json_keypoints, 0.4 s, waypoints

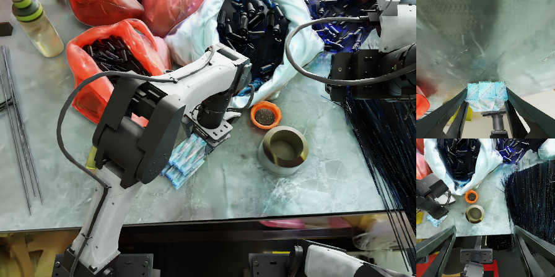R 276 -259 319, 46 -1 -89, 0 -100 1, 98. L 299 4 38, -24 23 -94, -71 -71 0, 61. Camera -2 -4 697, 43 -2 -90, 0 -100 2
{"right": {"points": [220.5, -257.6, 425.7, 275.5, -199.7, 318.4, 275.8, -317.9, 319.9]}, "left": {"points": [327.3, -24.2, 150.9, 270.3, -25.0, 37.9, 327.3, 32.2, 37.6]}}

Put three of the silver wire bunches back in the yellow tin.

{"right": {"points": [220.5, -257.6, 425.7, 275.5, -199.7, 318.5, 275.9, -317.9, 319.9]}, "left": {"points": [281.4, 16.3, 273.7, 284.5, 19.4, 152.1, 318.3, 37.9, 159.8]}}
